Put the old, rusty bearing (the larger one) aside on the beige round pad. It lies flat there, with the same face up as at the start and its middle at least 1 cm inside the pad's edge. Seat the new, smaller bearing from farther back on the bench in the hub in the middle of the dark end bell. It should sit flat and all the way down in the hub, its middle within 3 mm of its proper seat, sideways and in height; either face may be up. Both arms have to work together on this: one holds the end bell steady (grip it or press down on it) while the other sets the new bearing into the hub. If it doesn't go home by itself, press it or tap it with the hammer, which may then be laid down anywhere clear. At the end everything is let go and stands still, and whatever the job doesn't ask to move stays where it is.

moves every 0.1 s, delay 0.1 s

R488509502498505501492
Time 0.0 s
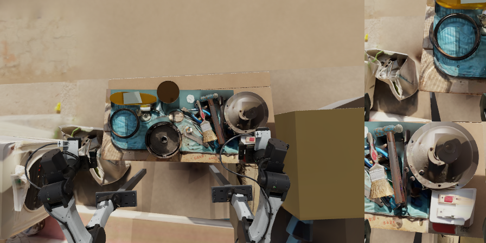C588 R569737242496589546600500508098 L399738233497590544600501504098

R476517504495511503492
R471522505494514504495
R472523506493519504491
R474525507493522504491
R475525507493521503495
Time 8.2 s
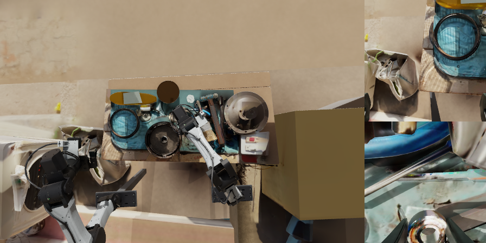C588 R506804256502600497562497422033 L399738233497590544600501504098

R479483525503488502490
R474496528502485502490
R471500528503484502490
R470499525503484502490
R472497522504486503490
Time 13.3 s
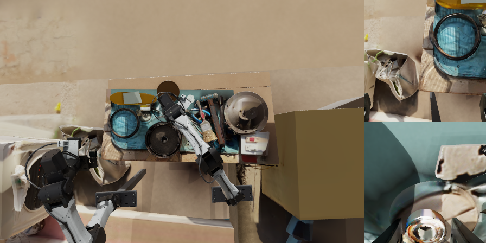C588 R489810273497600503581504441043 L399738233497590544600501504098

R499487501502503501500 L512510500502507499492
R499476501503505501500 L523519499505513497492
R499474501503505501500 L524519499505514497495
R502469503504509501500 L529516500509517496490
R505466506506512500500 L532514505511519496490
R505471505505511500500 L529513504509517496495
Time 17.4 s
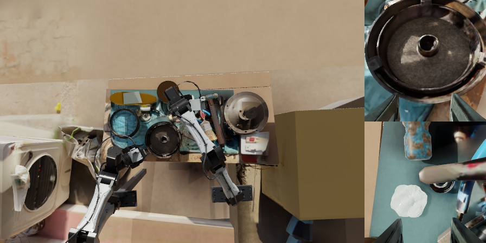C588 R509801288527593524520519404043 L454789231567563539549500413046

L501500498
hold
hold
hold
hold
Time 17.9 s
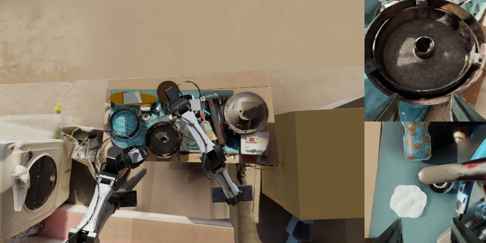C588 R509802288527593524520518404043 L455789230569562538548500413046

hold
R499498501
R506504501498500499492
R512508502495500498492
R512508501495500498495
R513513501494499497500
R512519498492499497500
R508519497493498497500
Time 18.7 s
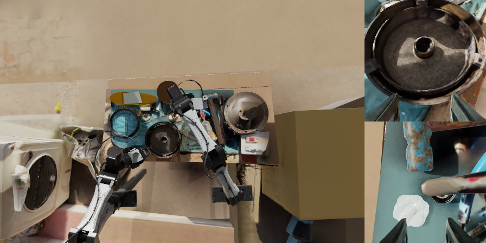C588 R513802289529593522519517403035 L455789230569562538548500413046

R507519497493498497500
R507516497494498498500
R507517497494498498500
R506516498494499498500
R505516495493499498500
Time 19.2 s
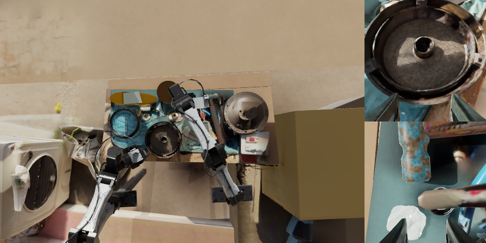C588 R515804290530593520520514403035 L455789230568562538548500413046

R505515493493499498500
R505512491493498498500
R505510491493499498500
R505510491493499498500
R505510492493499499500
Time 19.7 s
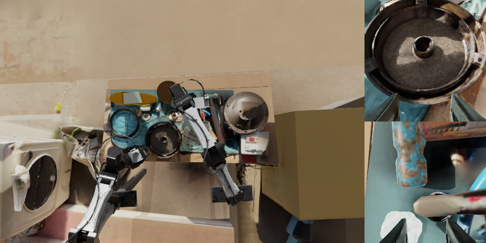C588 R516806289531593517520511403035 L455789230568563537548499413046

R504510494494499499500
R503510495495499499500
R501510495495499499500
R501510496495499500500
R501509496496499500500
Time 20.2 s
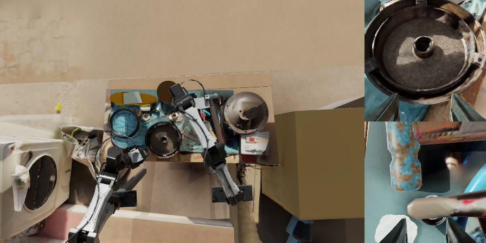C588 R516807288532594515521508403035 L455789230568563537548499413046

R501506497
R501502498
R500501498
R500501498
R500501498
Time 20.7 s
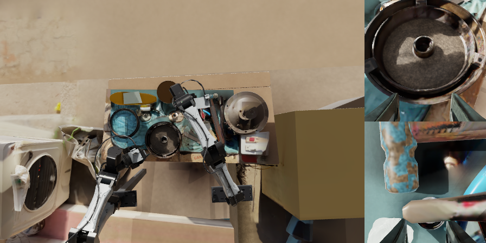C588 R517808288532594513521506402035 L455789230568563537548499413046

R500501498
R500501498
R500501498
hold
hold
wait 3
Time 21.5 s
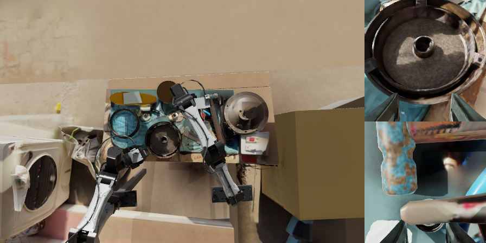C588 R517809288532594513521506402035 L455789230568563538549499413046

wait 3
R501500499
R503501499
R504502500
R503499501
R502498501
R502498501
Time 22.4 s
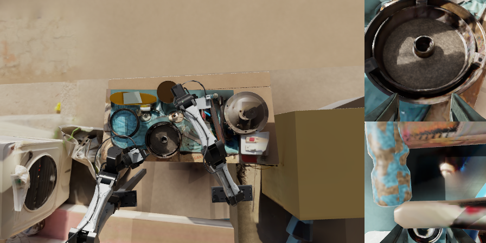C588 R518811287533594512520505402034 L455789230568563538549499413046

R501498501
R500498500
R500498500
R500498500
R500498500
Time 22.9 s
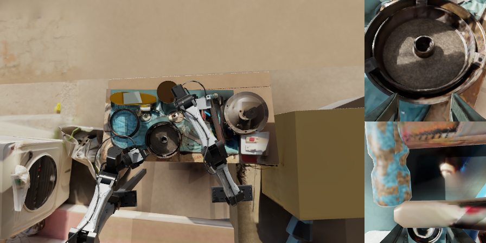C588 R518811287532594513521506402034 L455789230568563538549499413046

R501498500
hold
R500498500
hold
hold
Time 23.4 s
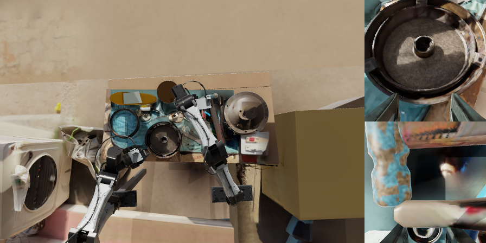C588 R518811287532594512521506402034 L455789230568563538549499413046

hold
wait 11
R500499502
R500499502
R499499503
R499500503
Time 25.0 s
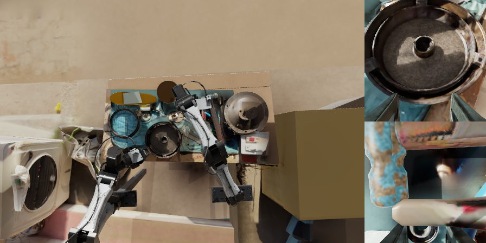C588 R519810286532594511521505402034 L455789230568563538549499413046

R499500503
R499501503
R499501503
R499501503501500500466
R499501503501500500466
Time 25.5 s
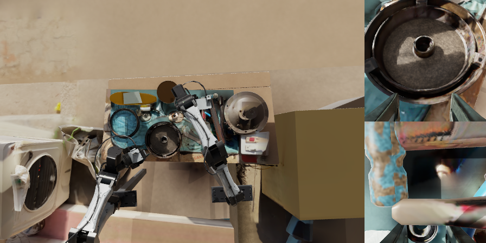C588 R519810286532594511521504402024 L455789230568563538549499413046

R499501503501500500477
R499501503501500500477
R500502502501500500477
R495500501
R491498501
R489492501501496500490
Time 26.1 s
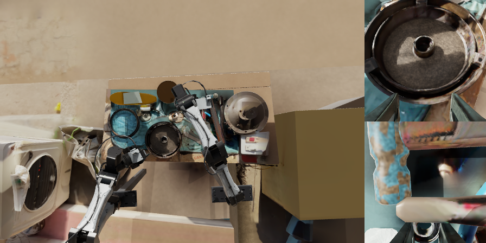C588 R518808288531594513521507403024 L455789230568563538549499413046

R488491497500492498490
R488490492497485495490
R488482492497478494490
R490478494499474495490
R492476495501472495490
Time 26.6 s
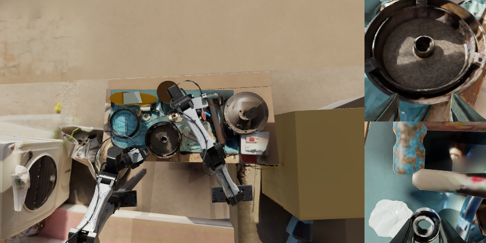C588 R513806287530594516534505406024 L455789230568563538549499413046

R492474495503471497490
R489473500505470498490
R487477500505469499490
R486481500505469499490
R485483498505469499490
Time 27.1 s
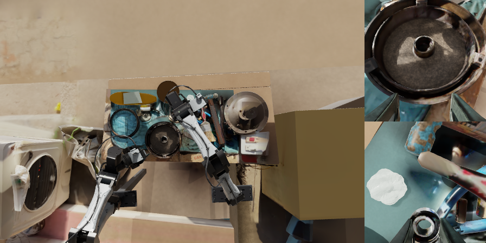C588 R511800281526594524566501425024 L455789230568563538549500413046

R484482498505469500490
R481481496505469501490
R479480493503469502490
R477481490502469502490 L504506503
R476482487500469503490 L507511505
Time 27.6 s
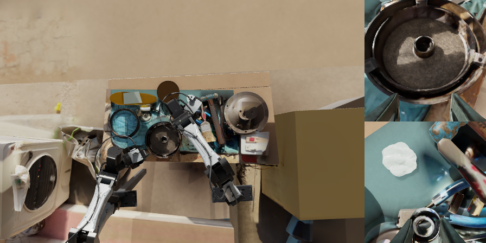C588 R507796277518593531588499453024 L455789230568563538549500413046

R477484484499469502490 L508516507
R477484483499469503490 L507517506
R477484482499469503490 L504515504
R476484481499469503490 L502515501
R476484481499469503490 L500515498
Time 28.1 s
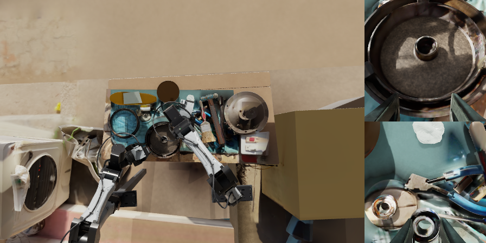C588 R501792269507595530599497486024 L457794233568563537548500412046

R476485480498469503490 L499516497
R477486479498469503490 L498517495
R478487479498469503490 L498517495
R479490477497469503490 L498513496
R479491477497469503490 L498512494
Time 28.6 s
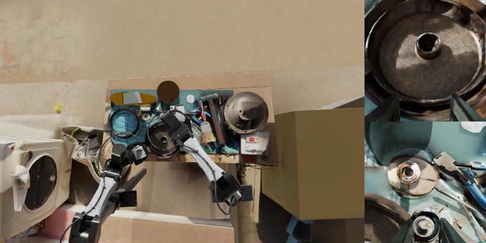C588 R495789262496596526598499521024 L458797234569561539548501412046

R478494474496469501490 L498512492
R476496471495469500490 L497513491497500501500
R474500469494470499490 L497513491497500501500
R472503470494470498490 L497513491497500502500
R472506474494471498490 L497513490496500502500
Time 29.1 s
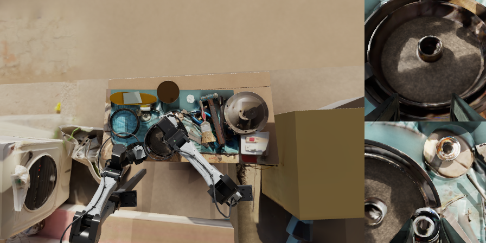C588 R488789252491598517584499554024 L458796235570559540548503412046

R474512477494473497490 L497512491495500502500
R480516481494479497490 L496512491495499502500
R485517483494483498490 L496512491494499503500
R486514486496486499490 L496513491494499503500
R486512489497488500490 L496513491494499503500
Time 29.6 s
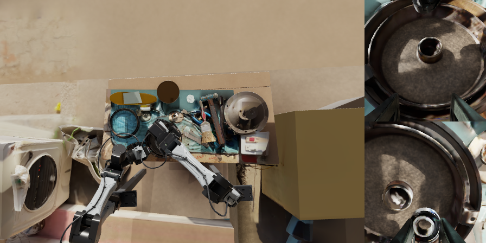C588 R481792246492599510569498573024 L458796235570559541548503412046

R487511491497491501490 L496513491494499503500
R488511493497493501490 L496512491494499503500
R490512495498496502490 L496511492495500502500
R490512495498497502490 L496511492495500502500
R489514495499497502490 L497510492495500502500
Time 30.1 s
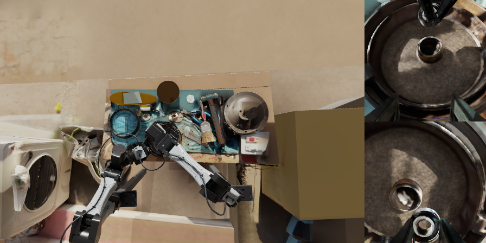C588 R480794244493599508564498577024 L458797234570559540548503412046

R491515494498498502490 L497511492495500502500
R492515494498498501490 L497511492495500502500
R494514495 L496511492495500502500
R494512496 L497510492495500502500
R494511496 L497511492495500502500
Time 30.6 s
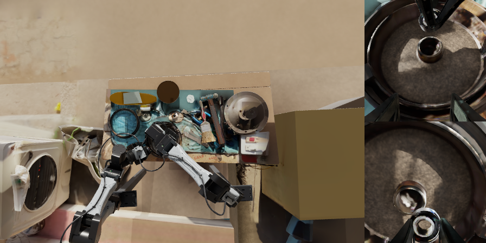C588 R479796244493599508564498577024 L458797234570559540548503412046

R494510496 L497511492495500502500
R495509496 L497511492495500502500
R497506497 L497510492495500502500
R499503498 L497511492495500502500
L497511492495500502500
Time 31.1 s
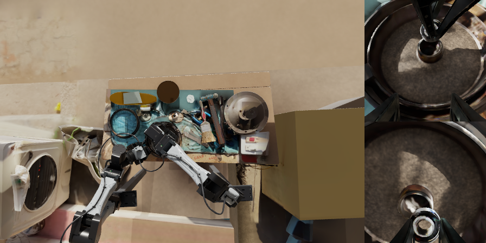C588 R478798243492599507563500578024 L458797234570559540548503412046

L497510493495500502500
L497511493495500502500
L497511492495500502500
L497510492495500502500
L497510492495500502500
L496511492495500502500
L496510493495500502500
L497510492495500502500
L497511492495500503500
L497511492495500503500
L496510493495500502500
L496510493495500502500
L497510492495500502500
L497511492495500503500
R499501499 L497511492495500503500
R498503497 L497510492495500502500
R498503497 L496510492495500502500
R496503496 L496510493495500502500
